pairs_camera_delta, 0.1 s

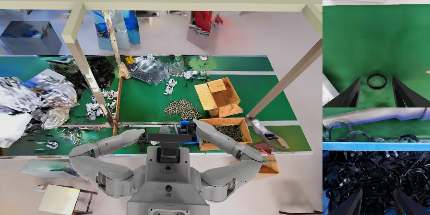R 241 233 1478, -2 50 86, -4 -86 50, 44. L -146 297 1461, -1 52 86, -100 0 -2, 46. Camera 1422, 2 -51 -86

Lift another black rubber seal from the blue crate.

R: position x=+0 y=+4 z=+2 rotation rx=-0.2 ry=-0.3 rz=-0.2 grip=+1 | L: position x=+0 y=+0 z=+0 grip=+1
